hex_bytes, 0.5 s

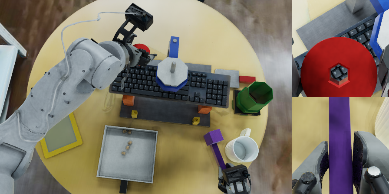R 273 858 21, -21 57 79, 96 0 27, 22. L -11 628 361, 42 72 55, 80 0 -60, 72. Camera 918, 0 95 31, 100 0 0

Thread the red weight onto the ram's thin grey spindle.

800800800800800800FFF9C0B518027B27EA867BF5
